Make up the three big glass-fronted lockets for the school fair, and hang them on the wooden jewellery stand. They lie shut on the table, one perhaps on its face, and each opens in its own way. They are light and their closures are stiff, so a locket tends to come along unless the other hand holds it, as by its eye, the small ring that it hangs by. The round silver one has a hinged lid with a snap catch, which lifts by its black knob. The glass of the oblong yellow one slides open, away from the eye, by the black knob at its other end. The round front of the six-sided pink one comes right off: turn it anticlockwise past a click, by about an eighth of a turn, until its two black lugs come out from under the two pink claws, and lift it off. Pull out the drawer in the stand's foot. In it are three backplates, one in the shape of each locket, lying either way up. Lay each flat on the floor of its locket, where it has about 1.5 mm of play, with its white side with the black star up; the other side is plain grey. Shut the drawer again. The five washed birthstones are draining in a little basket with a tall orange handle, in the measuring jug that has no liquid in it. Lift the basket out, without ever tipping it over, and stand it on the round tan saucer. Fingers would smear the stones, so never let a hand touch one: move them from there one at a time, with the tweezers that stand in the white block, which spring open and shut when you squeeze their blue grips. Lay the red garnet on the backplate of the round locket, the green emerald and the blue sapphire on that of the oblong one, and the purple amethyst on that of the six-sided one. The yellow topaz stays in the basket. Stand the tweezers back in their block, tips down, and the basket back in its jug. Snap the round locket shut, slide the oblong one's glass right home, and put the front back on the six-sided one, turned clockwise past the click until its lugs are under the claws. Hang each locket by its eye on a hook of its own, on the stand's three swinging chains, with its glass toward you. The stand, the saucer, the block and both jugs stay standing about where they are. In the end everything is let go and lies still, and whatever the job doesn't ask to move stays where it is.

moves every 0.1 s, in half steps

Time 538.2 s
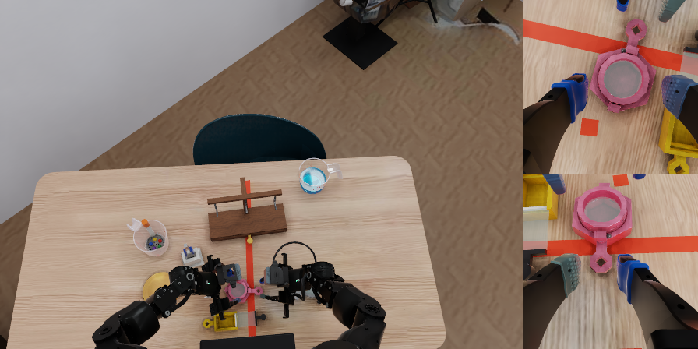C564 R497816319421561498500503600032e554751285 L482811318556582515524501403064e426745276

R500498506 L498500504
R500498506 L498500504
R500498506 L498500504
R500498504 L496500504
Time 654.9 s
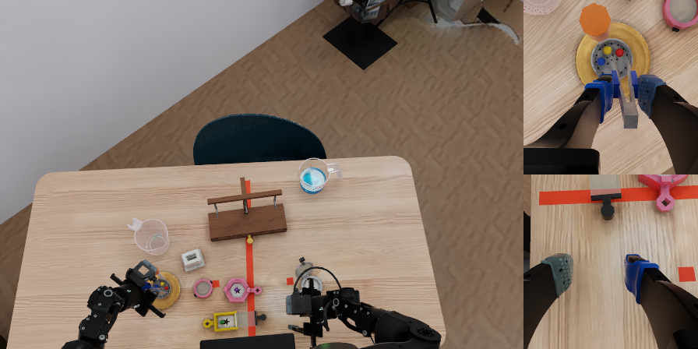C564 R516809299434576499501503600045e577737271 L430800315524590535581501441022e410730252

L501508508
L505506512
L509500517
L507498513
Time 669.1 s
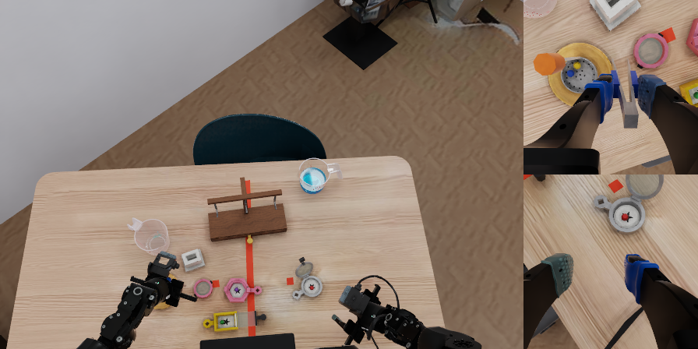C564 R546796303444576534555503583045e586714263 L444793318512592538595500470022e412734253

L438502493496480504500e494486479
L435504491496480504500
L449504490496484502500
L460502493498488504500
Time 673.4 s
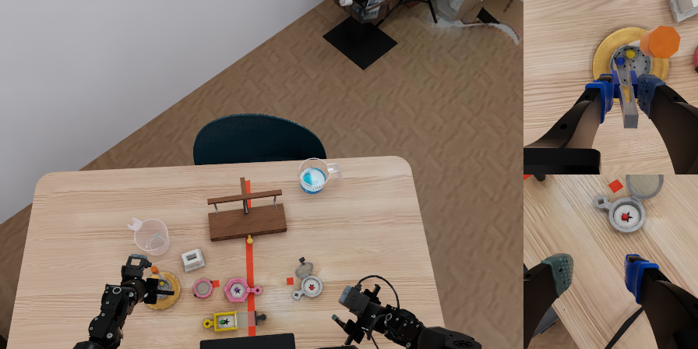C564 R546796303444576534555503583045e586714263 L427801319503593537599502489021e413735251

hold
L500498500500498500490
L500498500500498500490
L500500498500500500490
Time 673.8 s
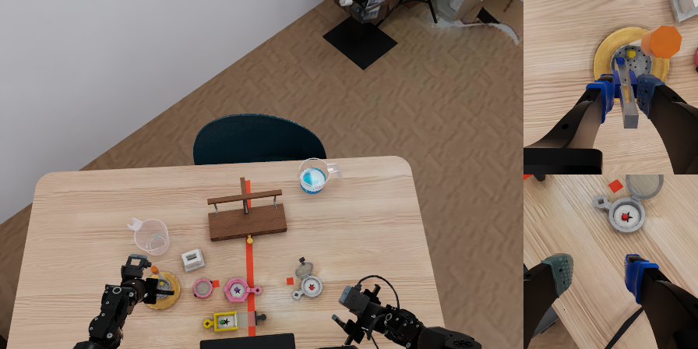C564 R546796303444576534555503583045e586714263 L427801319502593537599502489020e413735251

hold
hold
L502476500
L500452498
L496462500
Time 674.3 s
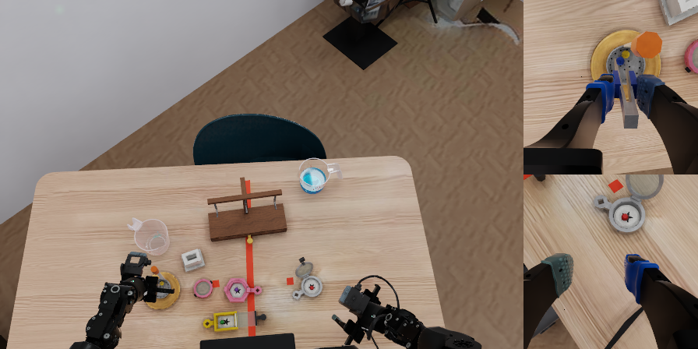C564 R546796303444576534555503583045e586714263 L427796320503592538599501489020e412733251

L492486497
L496502496
hold
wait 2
L527500486498506500490
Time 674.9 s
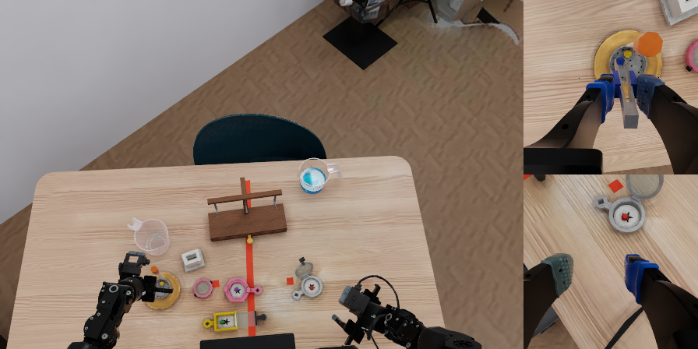C564 R546796303444576534555503583045e586714263 L427795319502593538599502489020e411732251

L554500474496510500490
L569500468494516500490
L569502468494516500490
L575500470496514500490
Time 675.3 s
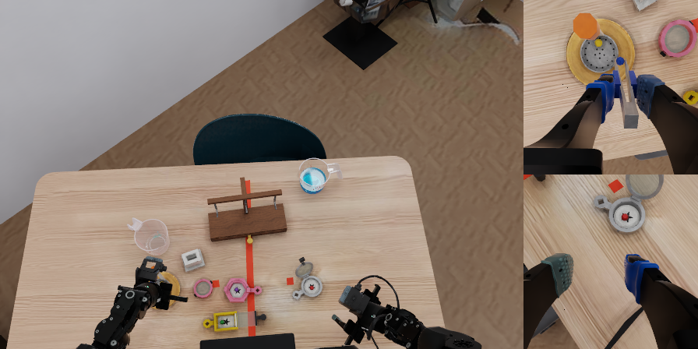C564 R546796303444576534555503583045e586714263 L438794314504594535598503481020e412733250

L575500470496514498490
L575498470498514498490
L574496474498514500490
L574496476498514498490
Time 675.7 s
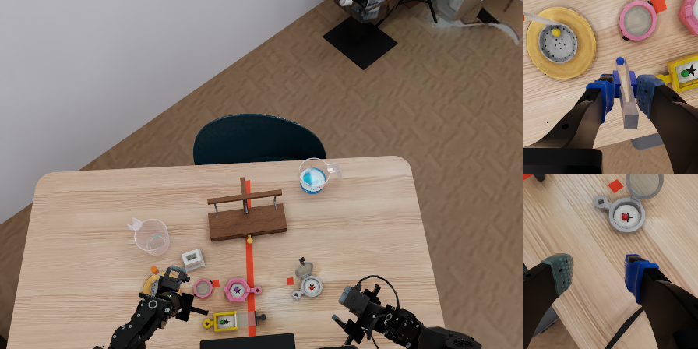C564 R546796303444576534555503583045e586714263 L450795308506595531596503474020e413736250

L574494480500514496490
L574492478500516498490
L572492478498514498490
L570492482500514498490
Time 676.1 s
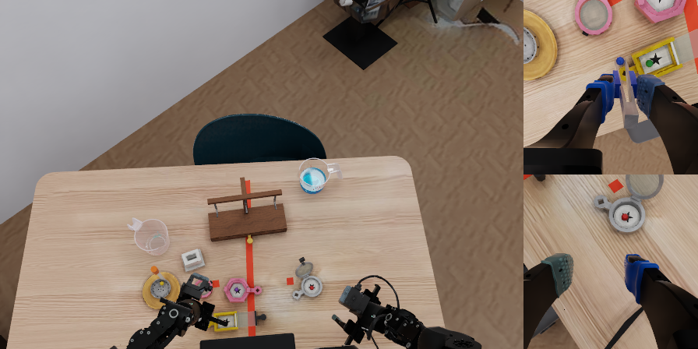C564 R546796303444576534555503583045e586714263 L464794302508596528593502464020e417741252

L563492485500512498490e534538505
L559494485500510496490e534536501
L551494488500508496490
L537498487498506498490
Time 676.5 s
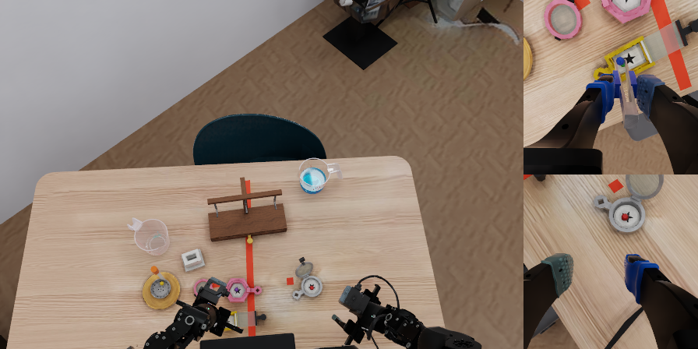C564 R546796303444576534555503583045e586714263 L473794299510596526591502459020e422747253

L525506492
L518510499502504498490
L514514497
L510514497e517512489
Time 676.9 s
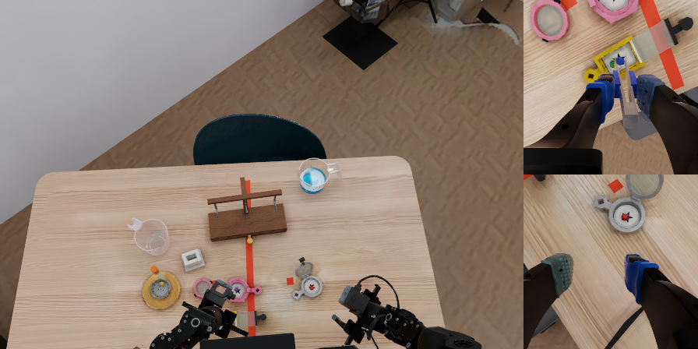C564 R546796303444576534555503583045e586714263 L476795298511596526590502457020e424748253

L510514497e517514487
L510516495
L510516495498502500490
L508508499
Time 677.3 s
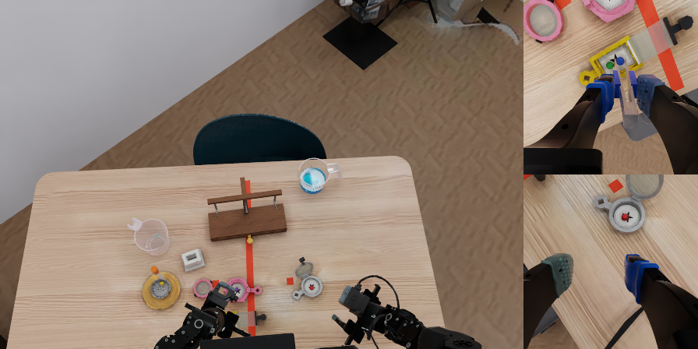C564 R546796303444576534555503583045e586714263 L477798298511596526590501456020e426750252

L506504498
hold
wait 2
L504508502
L504512502
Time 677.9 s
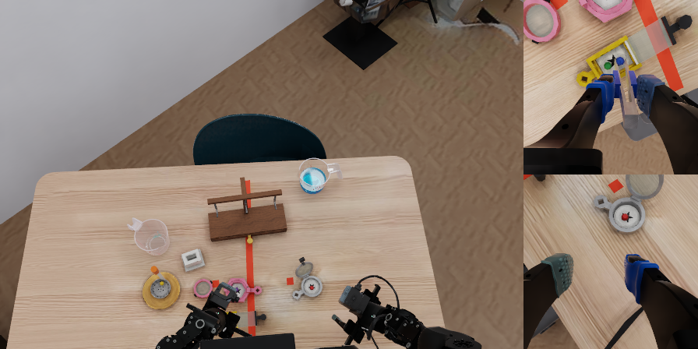C564 R546796303444576534555503583045e586714263 L477799298511596525590501456020e427750252

L504514502
L504510500
L502510500
L502512498
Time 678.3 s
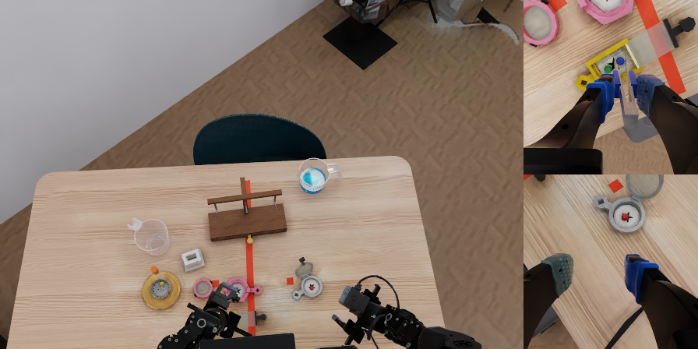C564 R546796303444576534555503583045e586714263 L477801298511596526590502456020e427751252

L502514496e511506487
L502508496e509506487
hold
hold
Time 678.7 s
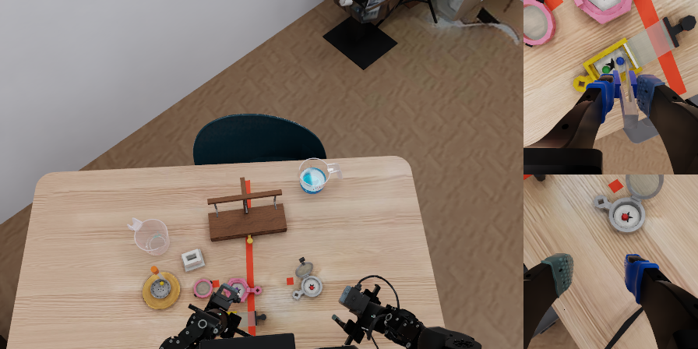C564 R546796303444576534555503583045e586714263 L478802298512596526589501455020e429752250

hold
hold
L500500500500498500509
hold
hold
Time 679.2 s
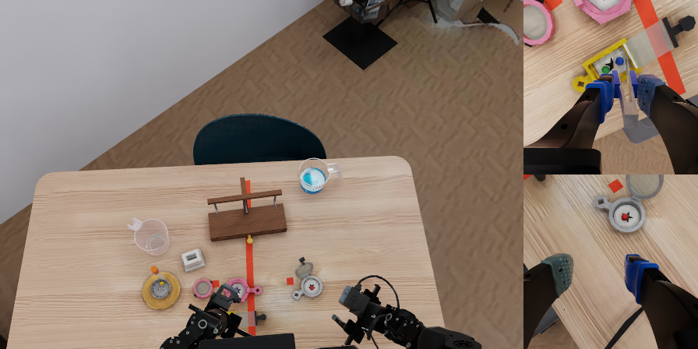C564 R546796303444576534555503583045e586714263 L478802298512596526590501456021e429752250

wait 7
L498470502
L498440504
L485446535502490498500
L467472563502480500500
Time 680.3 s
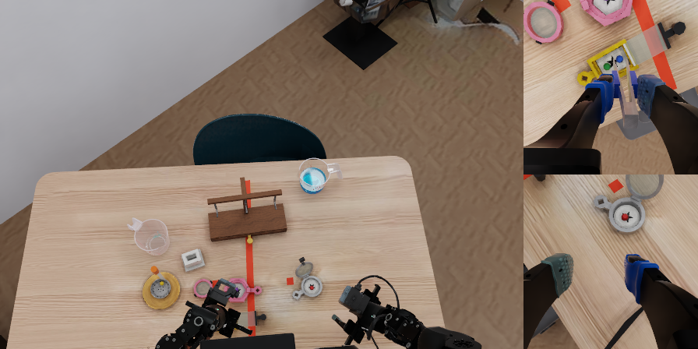C564 R546796303444576534555503583045e586714263 L478795299512596525591500458021e428751252

L456486575498474502500
L472490550500484502500
L476488550502484500500
L471488554498478500500
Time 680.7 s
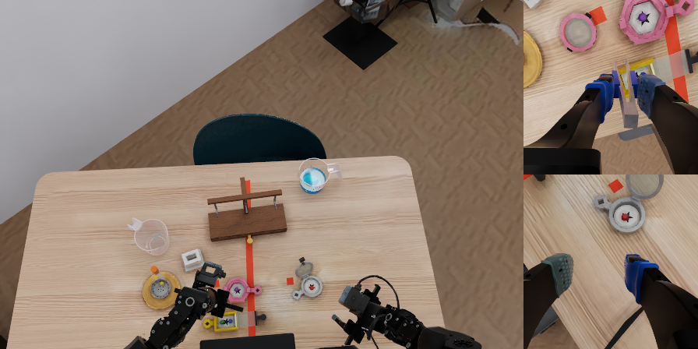C564 R546796303444576534555503583045e586714263 L471794309507597524596500471021e428752257

L462484571498472500500
L478486550500484498500
L478486550500484500500
L471488556496478500500
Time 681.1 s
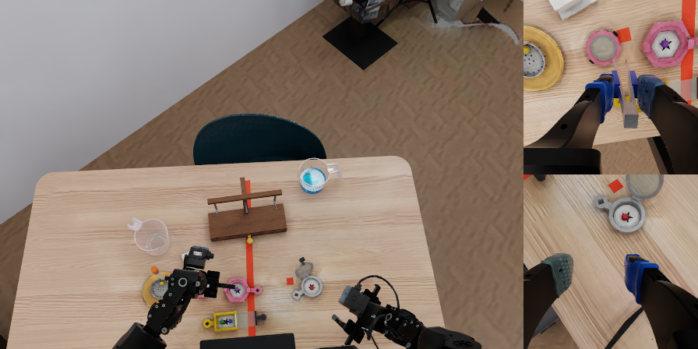C564 R546796303444576534555503583045e586714263 L463793319502598521599501488021e430752263

L462482575498474500500e499486556
L478484552500484498500e495484542
L476482552502486500500
L472486552498482502500
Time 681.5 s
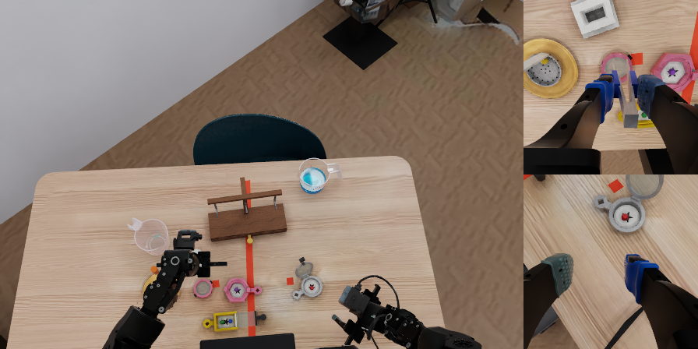C564 R546796303444576534555503583045e586714263 L459791328501598520600499500021e430750270

L467486558498480502500
L478482552500484500500
L487486533502490500500
L492494527502492500500
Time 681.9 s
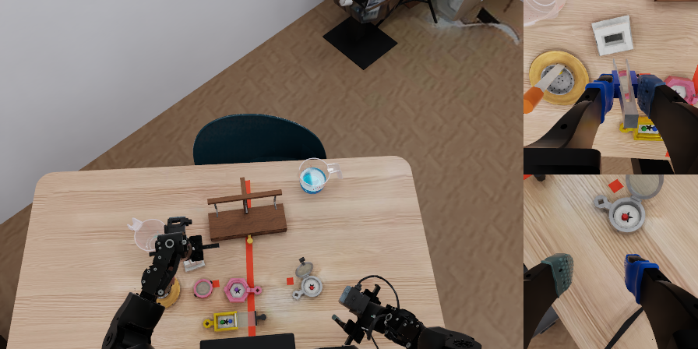C564 R546796303444576534555503583045e586714263 L454790336497598518599501512021e432749276

L490500525500492500500e496486520
L488500525500492500500e494484522
L490496521
L486498519502496502500
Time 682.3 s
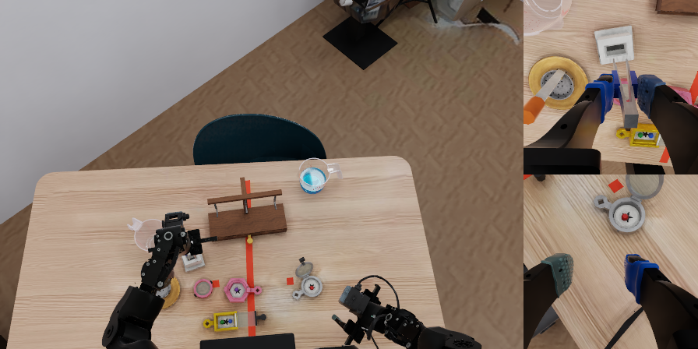C564 R546796303444576534555503583045e586714263 L452791340497599517598500517021e432747280

L489500517500494500500
L493500517
L497498518502496500500
L499496514
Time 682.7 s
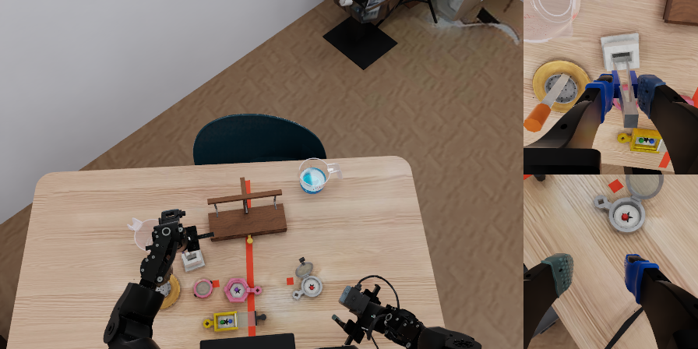C564 R546796303444576534555503583045e586714263 L450792342496599516598501521021e432746281

L499496510
L502496506
L502494506
L502494506
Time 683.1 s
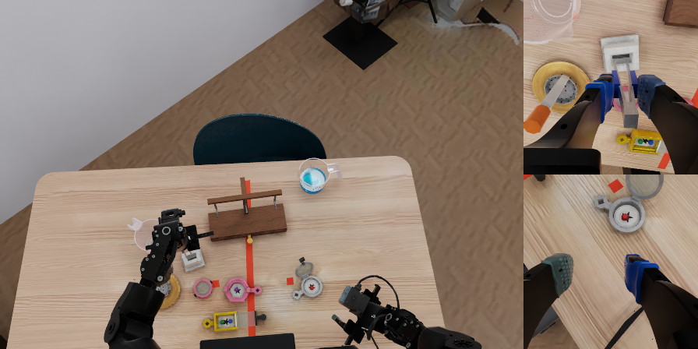C564 R546796303444576534555503583045e586714263 L450792342495599516598501521021e433746282

L502494504
L500496504
hold
hold
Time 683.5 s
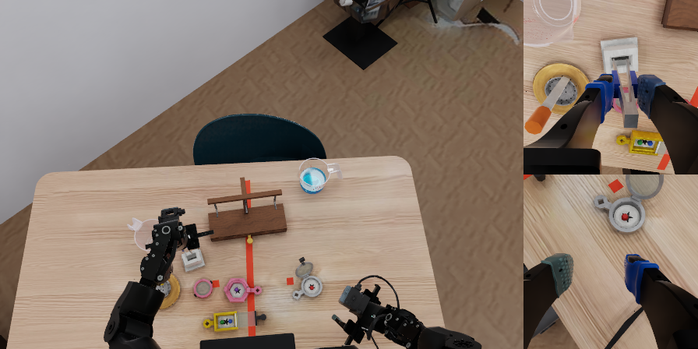C564 R546796303444576534555503583045e586714263 L450791343495598517598501521021e433746282

hold
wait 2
L502516494
L505530488498498500500
L507530485
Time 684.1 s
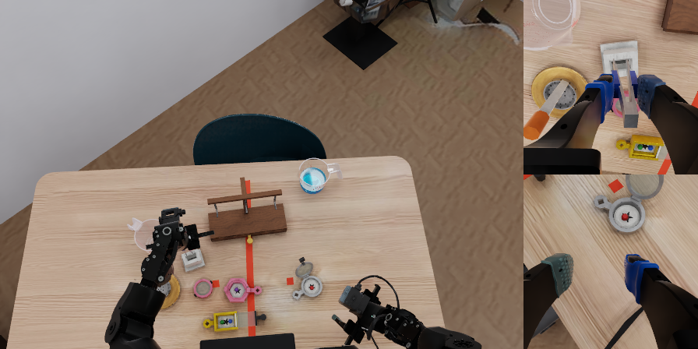C564 R546796303444576534555503583045e586714263 L450793343495598518598501521021e433747281

L505532486
L502530494
L503532492
L503528492
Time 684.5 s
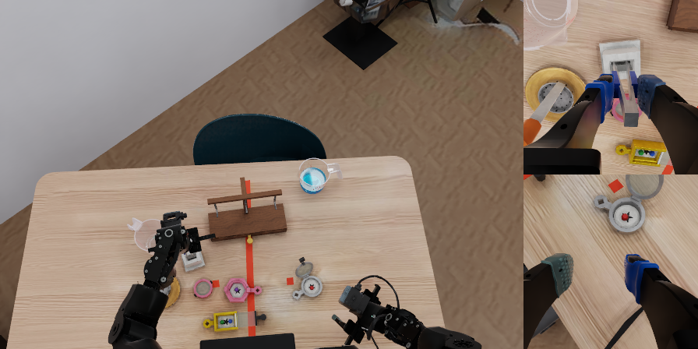C564 R546796303444576534555503583045e586714263 L450797343495598517598501522021e435748281

L505524492
L503522492
L505522492
L503522492
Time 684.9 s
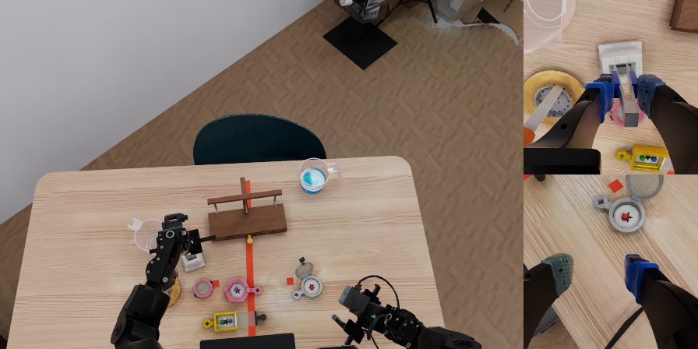C564 R546796303444576534555503583045e586714263 L450801343495598517598501522021e436749281

L505518492
L503512492
L502508494
L502508494
L502506494
L502506494
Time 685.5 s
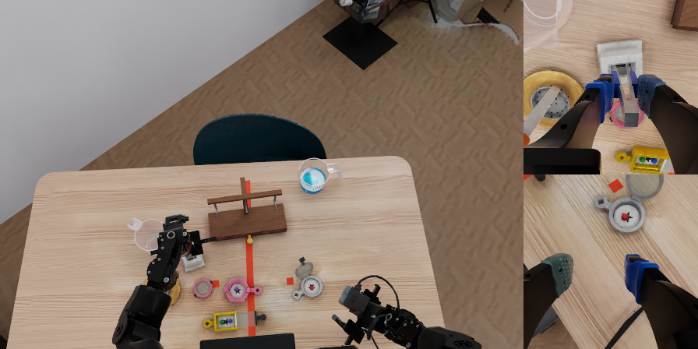C564 R546796303444576534555503583045e586714263 L450802342495598517598501522021e436749280

L500504496
hold
hold
hold
L500502498500500498516
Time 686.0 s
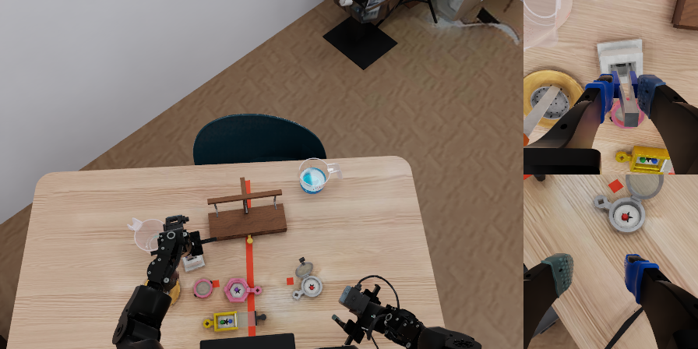C564 R546796303444576534555503583045e586714263 L451802342495599517598501522024e436749280

L500502498500500498516
L500502498500500500510
hold
hold
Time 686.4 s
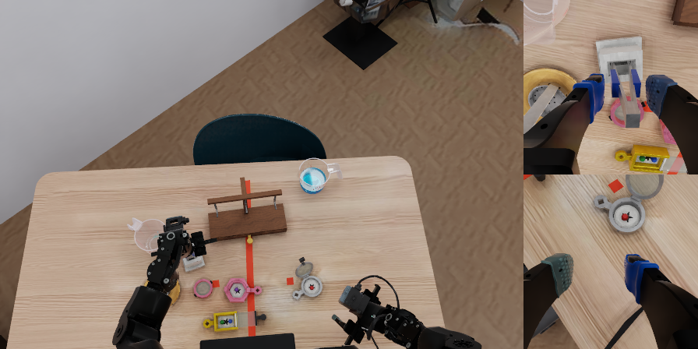C564 R546796303444576534555503583045e586714263 L451803341496599516598500522037e436749280

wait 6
L500474496
L501450492
L499434492
L493432493
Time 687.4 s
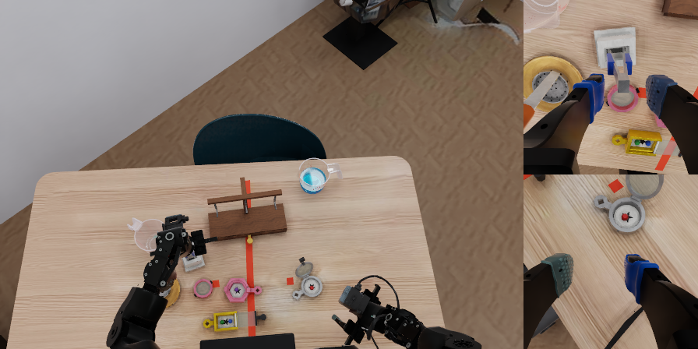C564 R546796303444576534555503583045e586714263 L452794339497599515598499522037e433748278

L479440488519502508500
L466450479535500511500
L459476461535500511500
L456494452533500511500
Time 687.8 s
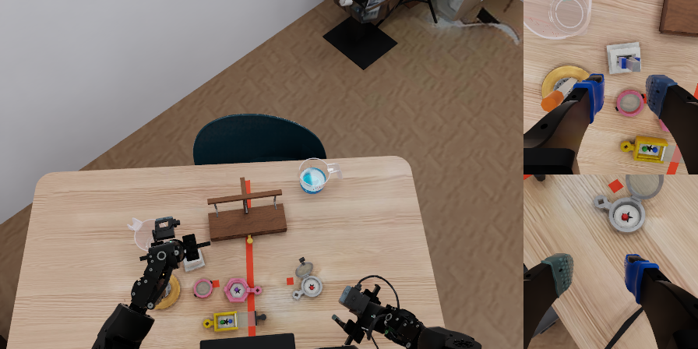C564 R546796303444576534555503583045e586714263 L447784337492592539598500521037e426747268

L458504452531500511500
L460508449531500509500e503514390
L464514447529500508500e517514385
L468518445530496506500
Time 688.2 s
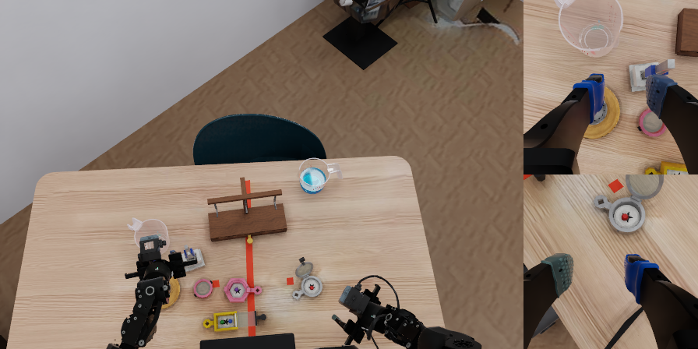C564 R546796303444576534555503583045e586714263 L439782333486579560598501521037e425749251

L475524444528500504500
L474522450524500506500
L482524456514498503500e525494436
L488524475508498501500e527502462
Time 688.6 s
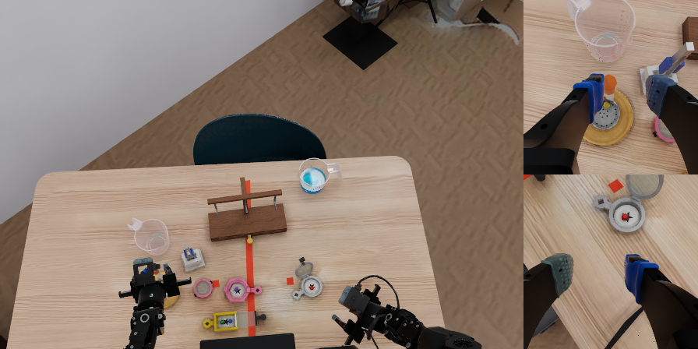C564 R546796303444576534555503583045e586714263 L435784325484565575598502520037e428747236

L487524489506496500500
L486522495504498502500
L488518497506498502500
L488516499506498502500
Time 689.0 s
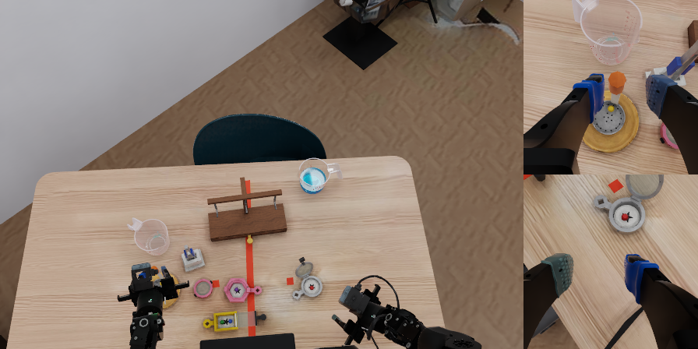C564 R546796303444576534555503583045e586714263 L433787325483559578598501521037e430748233

L490518497504498500500
L490518497504500502500
L492512497
L496508496
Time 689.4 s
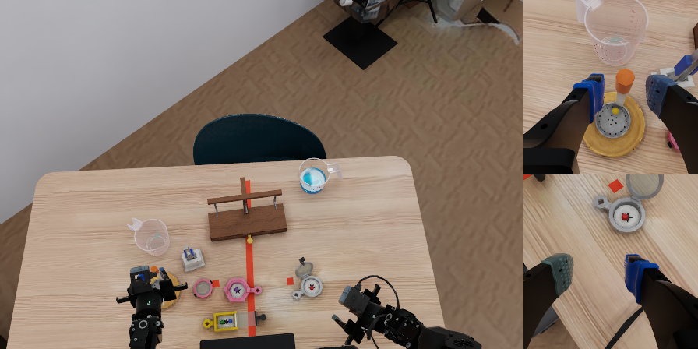C564 R546796303444576534555503583045e586714263 L432789325482557580598502521037e431748233

hold
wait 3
L499518510500502498500
L498528522
L496526526500502498500
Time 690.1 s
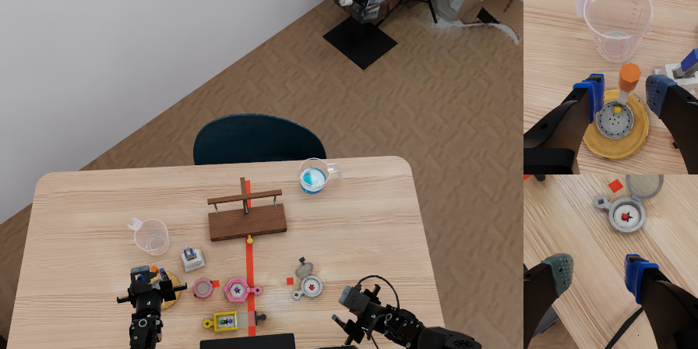C564 R546796303444576534555503583045e586714263 L431794326483558579598502520037e432749234

L502506520502502498463
L499498510502500500463
L503496506502500500476
L504498504502500500483
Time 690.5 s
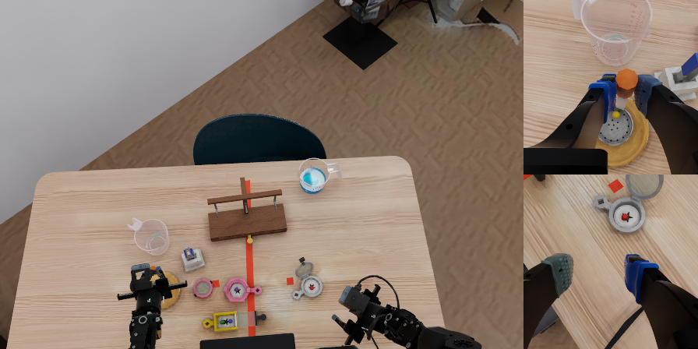C564 R546796303444576534555503583045e586714263 L431794327483558580598501519017e432750236

L502498504502500500483
L502498504500500500483
L500472504
L498446502
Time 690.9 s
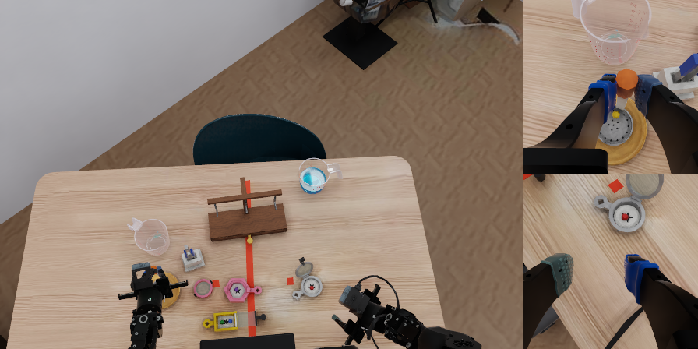C564 R546796303444576534555503583045e586714263 L431792328483558579598501520017e432750236

L498454502
L494482498
L497502494
L496502496
